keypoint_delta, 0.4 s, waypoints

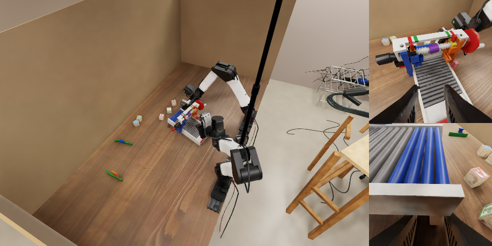R -25 1024 1067, -60 45 -66, -78 -18 60, 35. L 85 882 841, -48 36 80, 85 -3 53, 32. Camera 1046, 0 72 70, 100 0 0

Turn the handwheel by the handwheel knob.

R500496502501501500495498507 L500500500503499502496500497
